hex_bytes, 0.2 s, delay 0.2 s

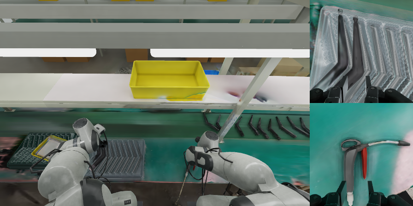R 292 1003 363, -2 100 -3, 88 1 -47, 36. L -380 919 420, -1 100 8, 98 0 19, 31. Camera 1106, 0 73 68, 100 0 0

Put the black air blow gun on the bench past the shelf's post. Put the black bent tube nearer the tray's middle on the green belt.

7F37ED8437FF7EC82898B7FF7E18378017E27FCA7A
